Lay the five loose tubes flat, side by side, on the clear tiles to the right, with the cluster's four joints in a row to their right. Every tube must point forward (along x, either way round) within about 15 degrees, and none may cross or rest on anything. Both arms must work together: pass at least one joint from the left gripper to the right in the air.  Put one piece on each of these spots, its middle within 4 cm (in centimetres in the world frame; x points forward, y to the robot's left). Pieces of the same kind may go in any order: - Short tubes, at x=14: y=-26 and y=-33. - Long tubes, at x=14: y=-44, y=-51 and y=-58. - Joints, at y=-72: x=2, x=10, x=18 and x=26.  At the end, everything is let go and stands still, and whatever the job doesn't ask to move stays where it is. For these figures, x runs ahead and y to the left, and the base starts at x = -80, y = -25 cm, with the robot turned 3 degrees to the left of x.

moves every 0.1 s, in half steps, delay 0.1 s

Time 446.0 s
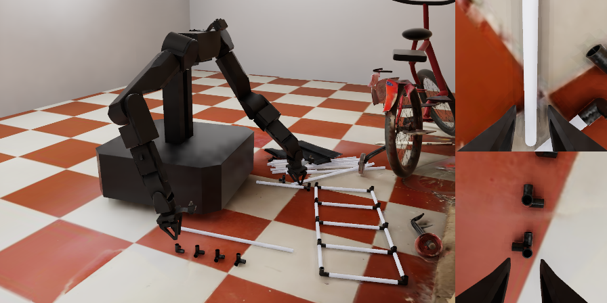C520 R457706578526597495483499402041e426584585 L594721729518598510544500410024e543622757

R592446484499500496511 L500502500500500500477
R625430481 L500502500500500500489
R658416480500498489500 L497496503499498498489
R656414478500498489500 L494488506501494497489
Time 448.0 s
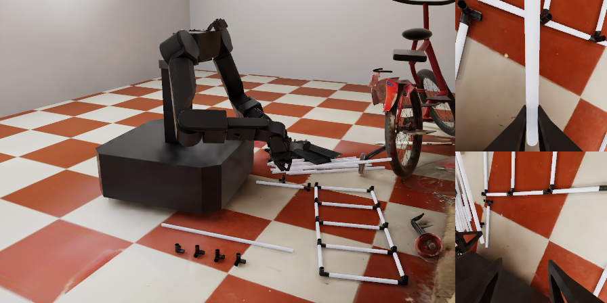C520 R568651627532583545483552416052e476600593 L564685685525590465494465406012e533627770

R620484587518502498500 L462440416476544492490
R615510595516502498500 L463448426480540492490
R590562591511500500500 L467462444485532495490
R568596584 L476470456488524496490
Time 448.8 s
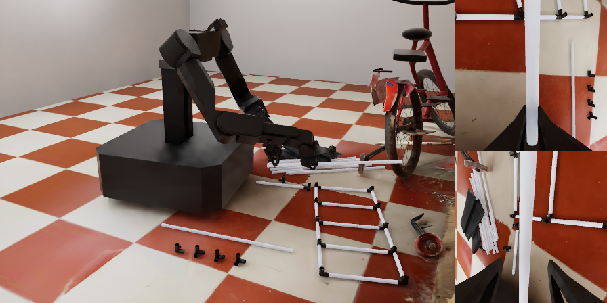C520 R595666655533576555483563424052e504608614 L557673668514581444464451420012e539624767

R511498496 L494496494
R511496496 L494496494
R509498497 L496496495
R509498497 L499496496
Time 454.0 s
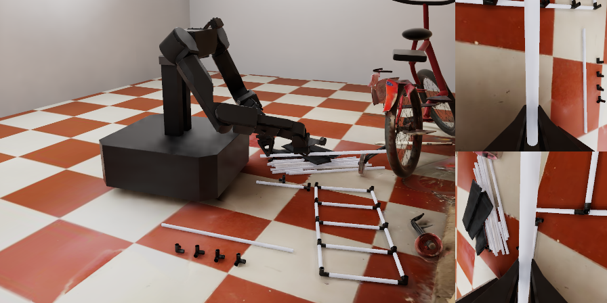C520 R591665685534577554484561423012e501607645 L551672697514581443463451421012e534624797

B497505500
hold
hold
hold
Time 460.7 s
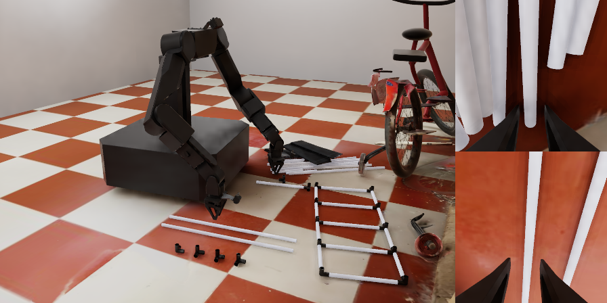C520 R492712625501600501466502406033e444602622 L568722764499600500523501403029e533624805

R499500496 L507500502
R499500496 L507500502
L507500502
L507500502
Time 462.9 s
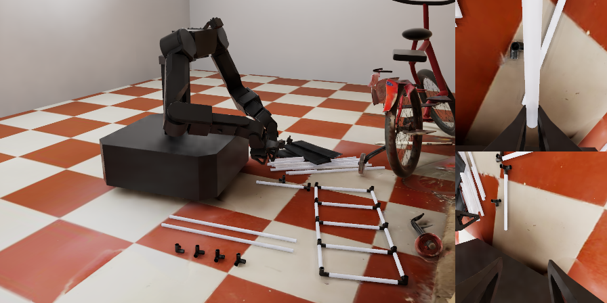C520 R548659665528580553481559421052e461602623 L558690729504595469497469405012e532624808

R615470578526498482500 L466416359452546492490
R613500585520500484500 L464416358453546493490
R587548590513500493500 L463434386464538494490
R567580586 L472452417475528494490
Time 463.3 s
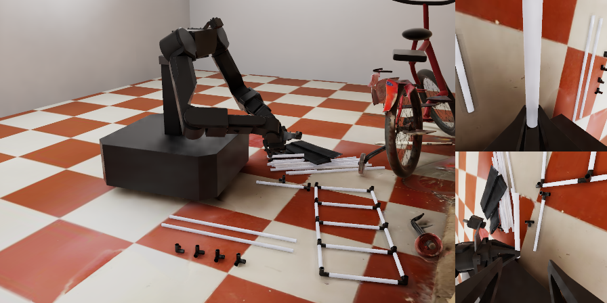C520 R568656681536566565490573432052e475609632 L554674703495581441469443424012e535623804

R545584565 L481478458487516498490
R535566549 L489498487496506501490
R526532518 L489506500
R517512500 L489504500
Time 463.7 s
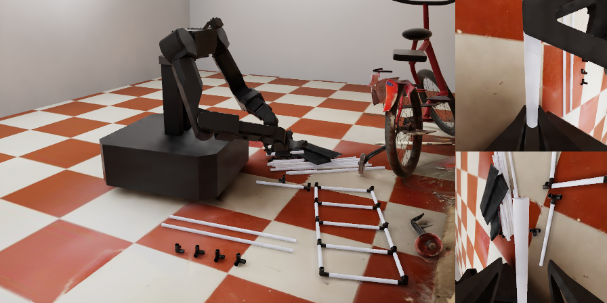C520 R574668692534567566488573433052e484614641 L553671698493577437464439430012e536622801

R512500498 L489504498
R512498498 L489504498
R512498498 L489504500
R509500501 L491502499
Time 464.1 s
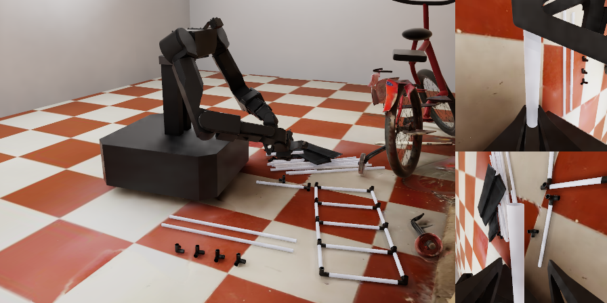C520 R575668691535568565488572432052e485614642 L552671698492577437464439430012e536622801

R503502503 L496500499
R500504506 L496502499
R501502504
hold
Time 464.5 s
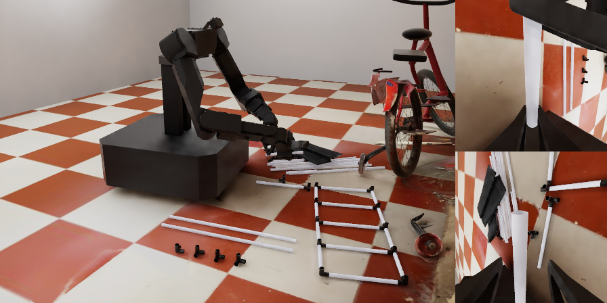C520 R575668692535568565488572431052e485614642 L552672698492577437463439430012e536622801

hold
hold
R500502500500500500460
R500502500500500500460
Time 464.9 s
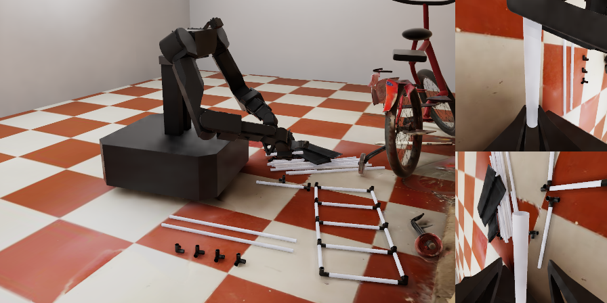C520 R575668692535568565488572431045e486614642 L552672698492577437463439430012e536622801

R500502500500500500462
R499502498500500500483
R499504496500502500489
R499504496500502500489
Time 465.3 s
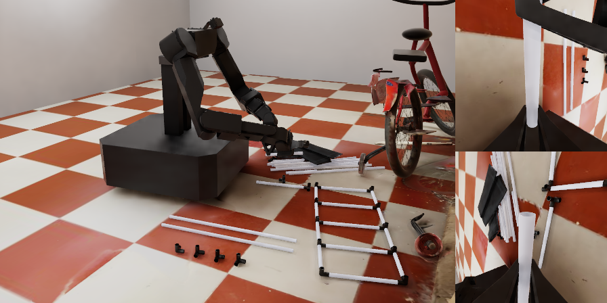C520 R575668692535568565489572431012e486614642 L552672698492577437463439430012e536622801

R499504496500502500489
R499504496
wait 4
L500502500500500500527
L500502500500500500527
L500502500500500500523
L504498499500500500505
L504498499
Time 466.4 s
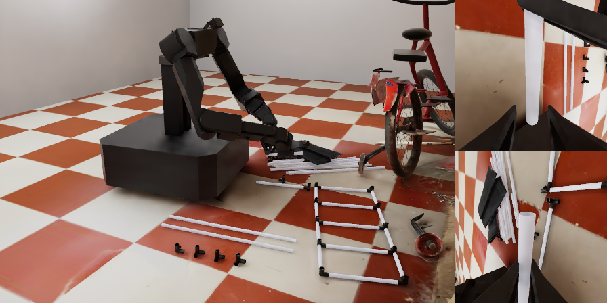C520 R576668692536568565488572431012e486614642 L551672698491577437464439430037e536623801

L506498498
L506498498
L506484511
L507470521
R486510490493500505490 L516462550503496497500
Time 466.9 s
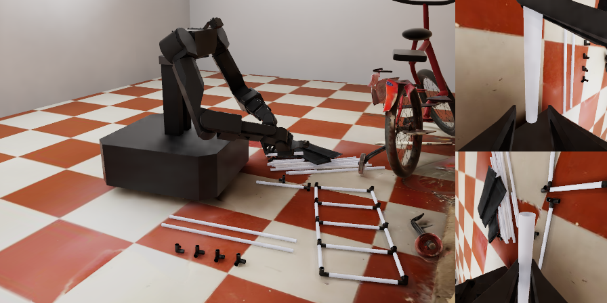C520 R576668692535568565488572431012e485614642 L550670699490577437464438430037e536622803

R474520480487500507490 L532464578511488494500
R450536463479500512490 L548500599521478493500
R428554454473500518490 L552534604529470492500
R406570446466500523490 L549560612536466494500
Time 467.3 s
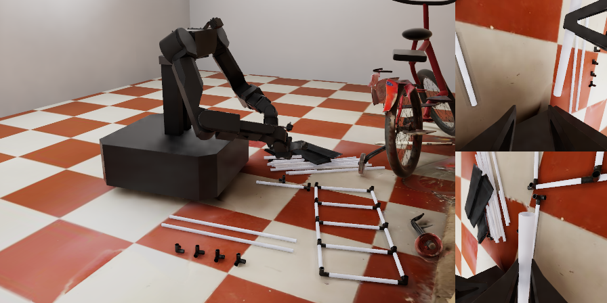C520 R569673684531578554481561423012e482612639 L558670716501586449473451417037e537619811

R397574439461500527490 L546568617537466495500
R393574438461500527490 L551570620538464495500
R395574438460500525490 L557572624541462496500
R394578440461500527490 L556574627541462496500
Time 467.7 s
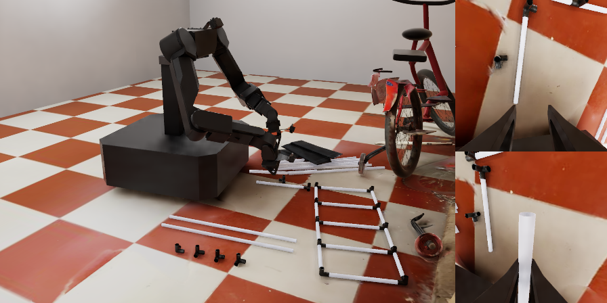C520 R551687670517595528470532410012e476611635 L566681736513595473493474404037e536619815

R394582442461500529490 L557574628540462494500
R407596455468500524490 L552586615535466496500
R416612462475500520490 L546600600529472498500
R429618472485502516490 L531604563520482501500
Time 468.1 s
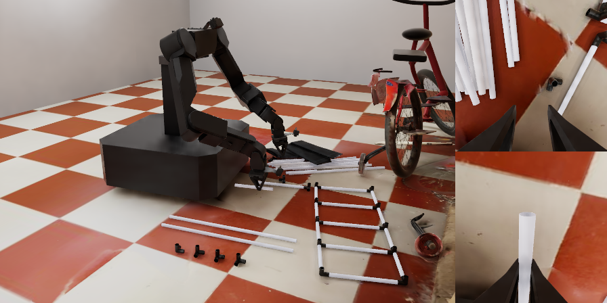C520 R536703658504600505466506406012e474613636 L578695757522598499514496401037e535620814

R446610498493500511490 L515600529510490503500
R469582507496502508490 L505578515506494504500
R473562503496502508490 L500560519506494504500
R480536499 L504532518503496503500
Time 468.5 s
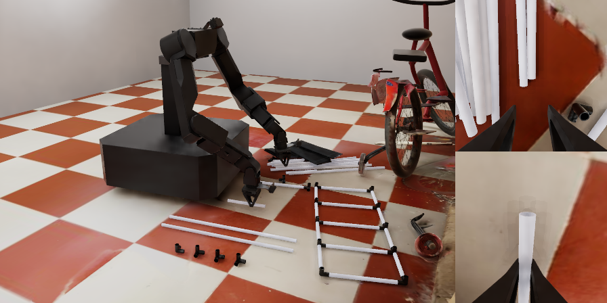C520 R530718659501600502465502406012e475618641 L580710759521598503516500401037e534623808

R482520498 L502514512
R488512502 L505504502
R489510504 L504502501
R491508505 L504500501
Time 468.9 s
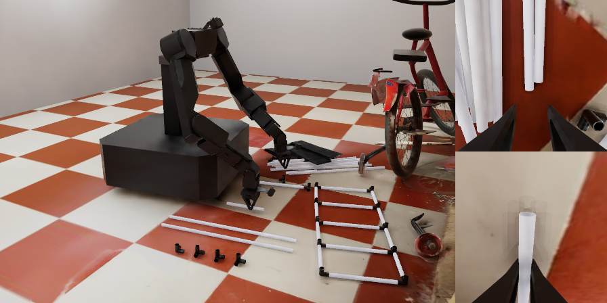C520 R529720658499600501465501406012e476619643 L580712761520598504517501401037e534623807

R496506506 L504500499
R499504504 L503500497
L504500499
hold
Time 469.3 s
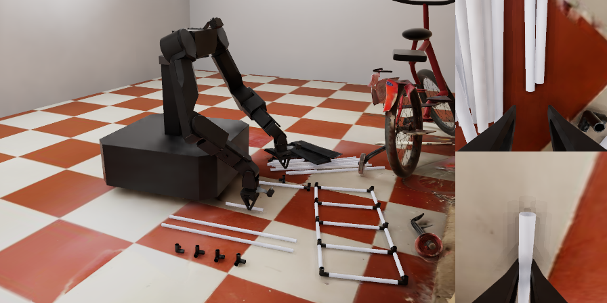C520 R528721659499600502465501406012e476619643 L580712761520598504517501402037e534623807

hold
hold
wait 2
R500502500500500500523 L503512501
R500502500500500500523 L504520501499500498500
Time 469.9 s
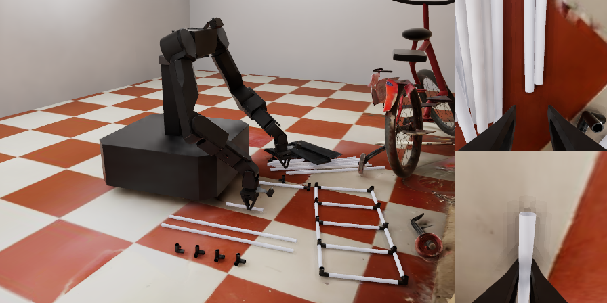C520 R528721659499600501465501406014e476619643 L581712761520598503517500401037e534623806

R500480500500500500520 L505532502
R500458500 L504536505
R506444504502496495500 L505534509
R506444498 L505526509
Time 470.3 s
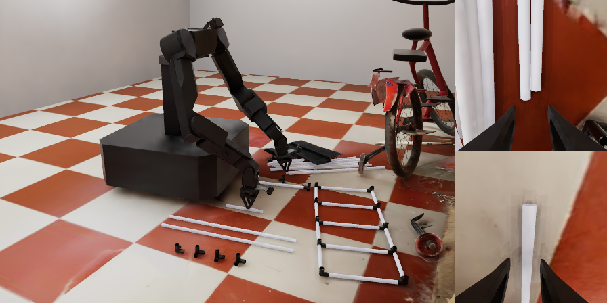C520 R528715659498600501465500406034e474618641 L582718760520598503517499401037e534624803

R502466499 L503516509
R503486503 L500506506
hold
hold
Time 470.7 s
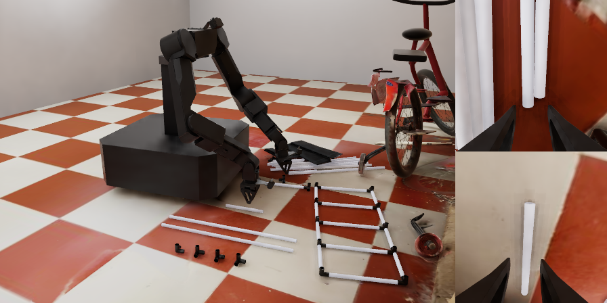C520 R528711659499600501466501406034e472616638 L582719761520598504517500402037e534624801

hold
L503506501500502500500
L505510502
L504512505
L503512503502502499500
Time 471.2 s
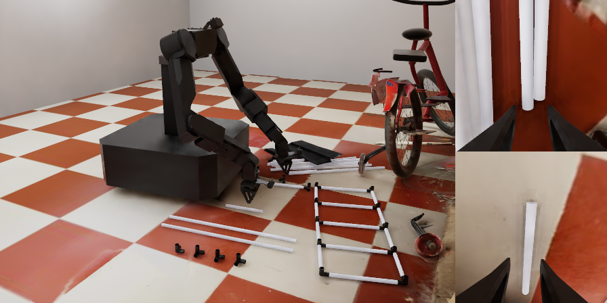C520 R528711659499600502466501406034e472616638 L583720761520598503517500401037e535624800

L500510500
L501506502
hold
hold
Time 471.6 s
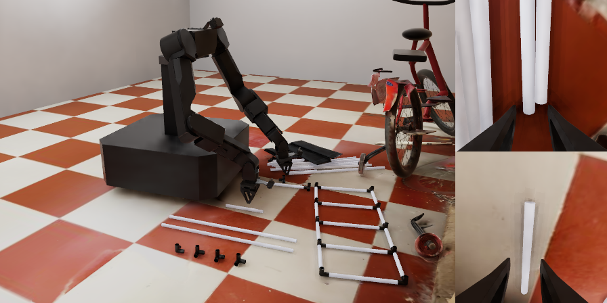C520 R528711659499600502466501406034e472616638 L583721761520598503517500401037e535624800

hold
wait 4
R504486505500502500518 L499502498500500500463
R509472507500500500518 L500502500500500500463
R522446513501498497511 L500502500500500500477
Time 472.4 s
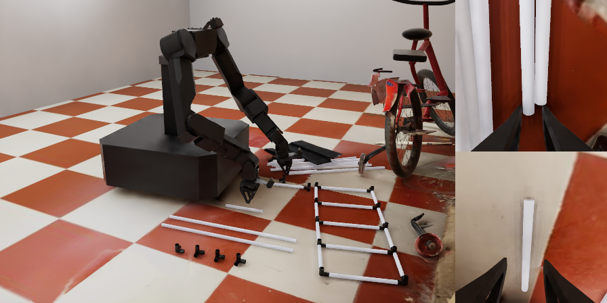C520 R528709660498600502465501406050e472615637 L583721761520598503517500401012e535624799

R531426515 L500502500500500500489
R543408521502498493500 L491494499500498500489
R561394523505496490500 L480486499500498500489
R570392524514494485500 L472476476497504499490
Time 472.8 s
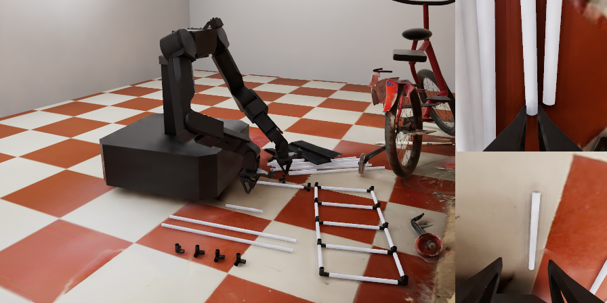C520 R530694663496600504464503407052e471612633 L583720761521598505518501402012e535624800

R572398523520496480500 L465474468498508501490
R573406519530498477500 L458464453496514501490
R578410517534496471500 L458454436492518501490
R581412512536498470500 L449434410478526497490
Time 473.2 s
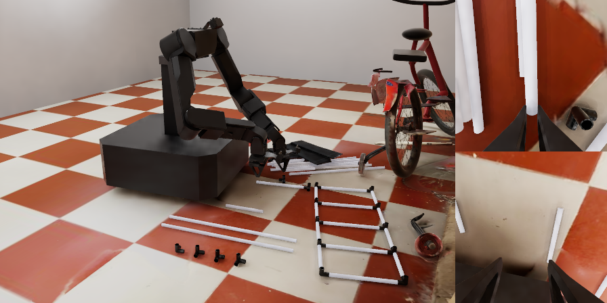C520 R542677669509597524470526408052e471608629 L576712750520598501512498401012e533625802

R580414510537500472500 L441422396466530493490
R581414507537500472500 L434416392457532494490
R579418506537502472500 L433416395457534494490
R583436513536502475500 L434414394457532494490
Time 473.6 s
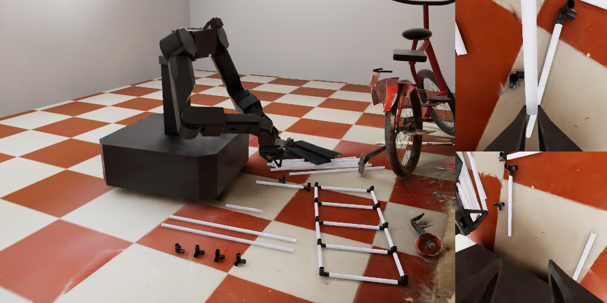C520 R555660674525582551481556419052e471607628 L567696728522593471491473404012e530626805

R586454527536502476500 L436412393458532496490
R583498553526502484500 L433416396461532497490
R572538564514502493500 L433418397460530495490
R553560566506502500500 L441434413467524497490
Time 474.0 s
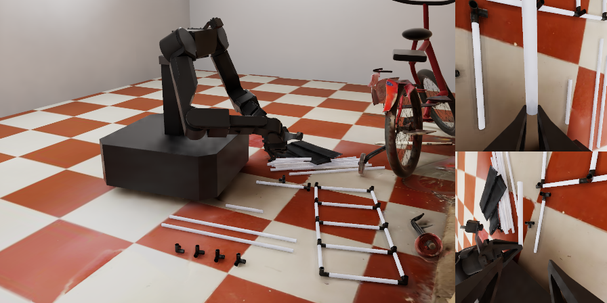C520 R569657682535567565489572431052e476610633 L558679707517580443469449420012e529626805

R542568557 L446448428474520499490
R532552542 L466476463486510503490
R528538530 L482494492
R522518513 L490502501
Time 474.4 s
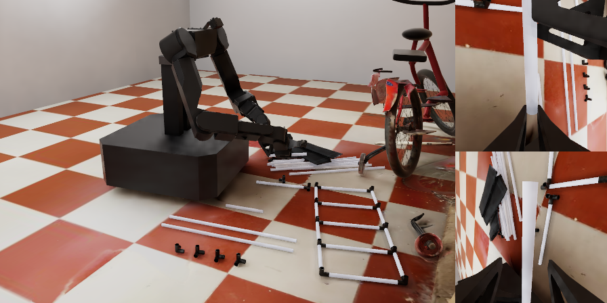C520 R573668691535567565487572432052e483614641 L552672697512573433463440429012e529627802

R517506505 L492502503
R513498500 L492502503
R513496500 L492502503
R513496502 L492502503
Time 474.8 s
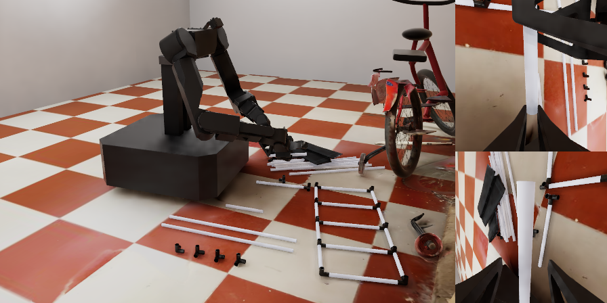C520 R574669692535568565487572432052e484615643 L552672697512573432463440429012e528627802

R511498502 L492504503
R506502504 L497504503
R501504502
hold
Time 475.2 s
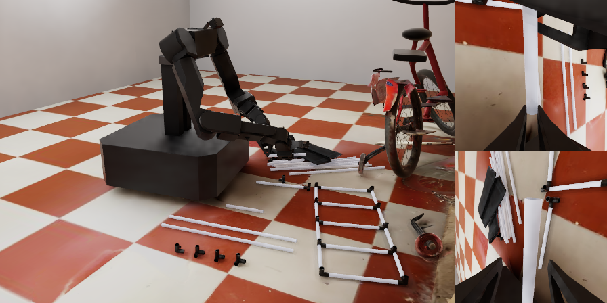C520 R575668692535568565487572432052e485614643 L551672697511573432463440429012e528627803

hold
hold
R500502500500500500460
R500502500500500500460
R499502498500500500462
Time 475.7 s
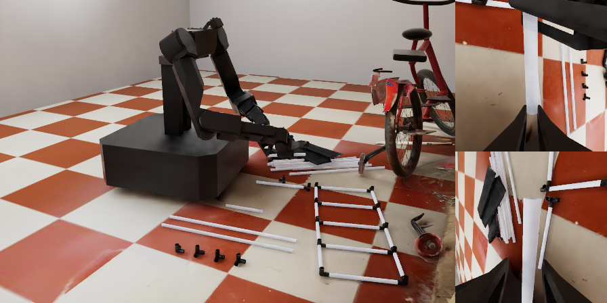C520 R575669692535568565487572432018e485614643 L551672697511573432463440429012e528627803

R500500500500500500483
R501498502502498499489
R501498502502498499489
R501500502500500500489
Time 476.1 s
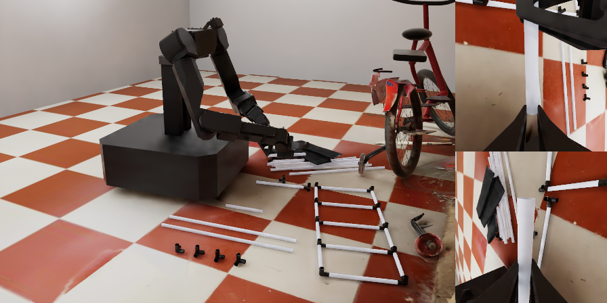C520 R575669691535568564487572431012e485614643 L551672697512573432463440429012e528627803

hold
hold
hold
hold
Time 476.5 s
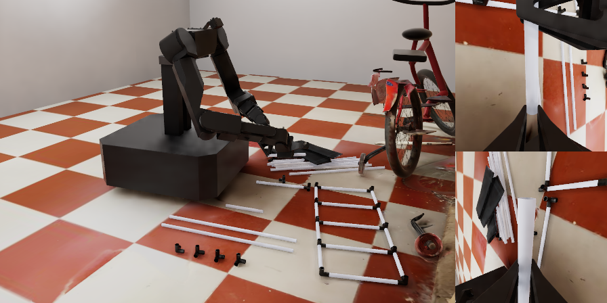C520 R575669691535568564487571431012e485614643 L551672697512573432463440429012e528627803

L500502500501500497527
L500502500501500497527
L500502500500500500522
L500502500500502500505
hold
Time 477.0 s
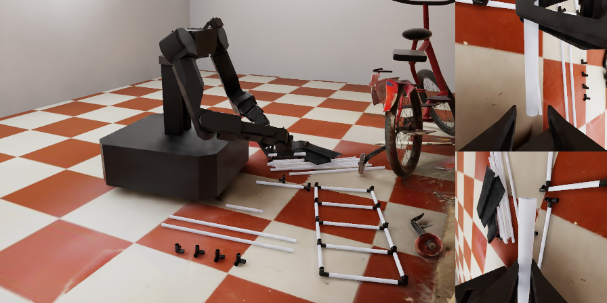C520 R575669692535568564487572431012e485614643 L551672697512572432463440429036e528627803

hold
hold
L497488516
L495474527
R487514494495500504490 L505466556504496499500
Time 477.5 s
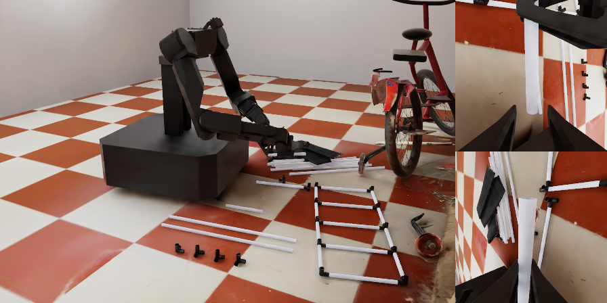C520 R575669692535568564487572431012e485614643 L551670699512573433463440429036e528627805

R473524489487502507490 L514472576510490499500
R450540480477502513490 L538508593521480499500
R433548473472500516490 L561538599527472499500
R406572464464500524490 L572556601532468501500
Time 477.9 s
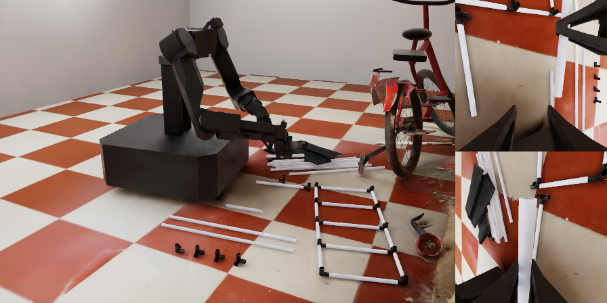C520 R571673689532578554482561423012e484614642 L557670716520581445472451418036e529624813

R394584464459502527490 L576568611537468502500
R389582468457502528490 L582570615538466499500
R389580468457500528490 L587564613540466499500
R392586471461500527490 L590560610538466499500
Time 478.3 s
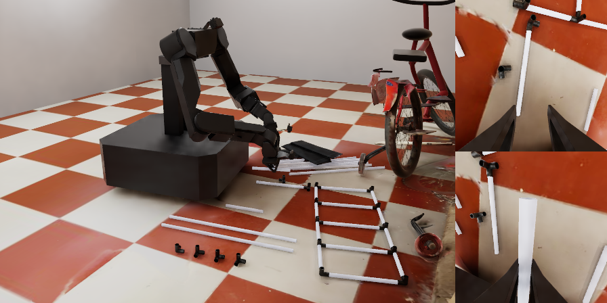C520 R552688681516595526470530409012e479615640 L569684737527592473493474404036e531622816

R396594469463502526490 L590558610537466497500
R406606476470502523490 L583574602533470499500
R421618481477502519490 L576586588530474500500
R442610493486502514490 L558592549518482502500
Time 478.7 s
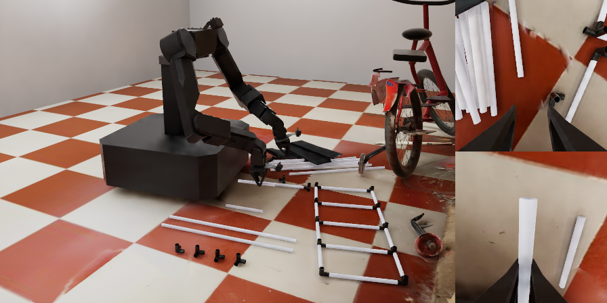C520 R538705676505600505467506406012e478618644 L584697758531595501511498401036e534621812

R450598497493502511490 L540592517507490502500
R462574490496502508490 L522574507501492504500
R467560486496504508490 L514556510502492506500
R475538490498504505490 L513526506
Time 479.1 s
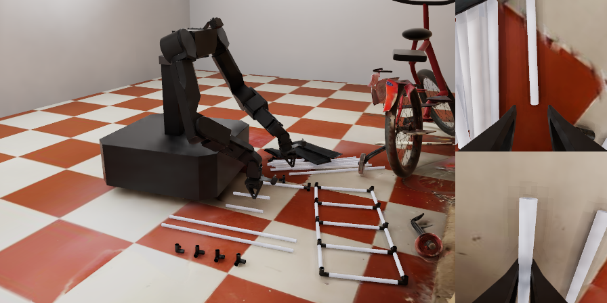C520 R534718676503600502467503405012e479622650 L589711761530595505513500401036e536622804

R478522497499502504490 L510506499
R480512499 L507498489
R482512498 L505498485
R482512498 L505498485
R482512498 L505498485
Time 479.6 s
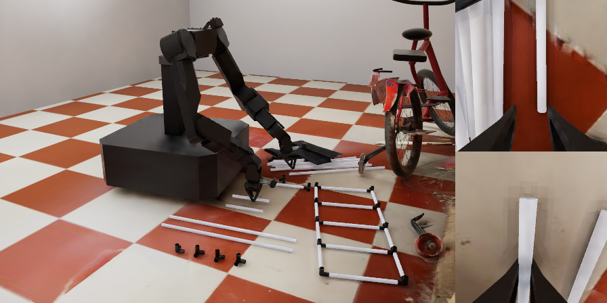C520 R533719676502600502467502406012e479623651 L590712762530595506515502401036e536622803

R486510497 L504498488
R492506494 L504498492
R498502494
R499502496
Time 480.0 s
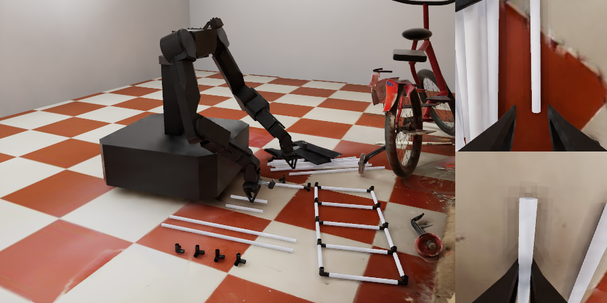C520 R532720677501600502467502406012e479623652 L591712760530595505515501401036e537622801

hold
R498502501500500500523 L502508499
R498502501501500502523 L503512497
R498496501501500502520 L505516496
R500490500 L504518494
R502482499 L506522498
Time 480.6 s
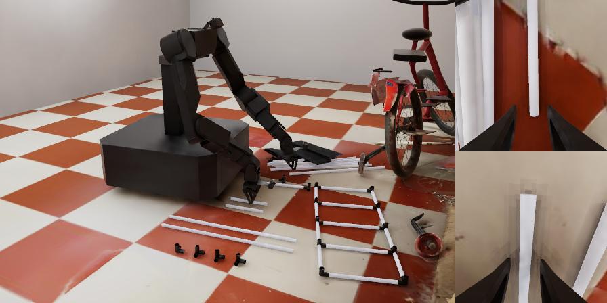C520 R531720676499600502466502406034e478623651 L592714759530595504515500401036e537622799

R504474499 L507524502
R504470501 L506526504
R505468502 L506526504
R505470502 L505524507
